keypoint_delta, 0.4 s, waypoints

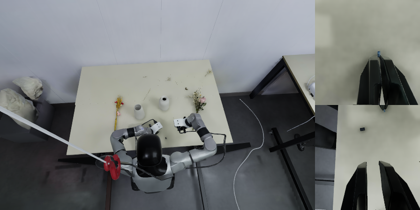R 138 1032 353, -49 87 -7, -13 1 99, 12. L 0 1144 369, 47 83 30, 54 0 -84, 3. Camera 1160, 0 89 46, 100 0 0

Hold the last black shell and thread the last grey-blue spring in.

R500500500499500505501500496 L500504499498500500503501493
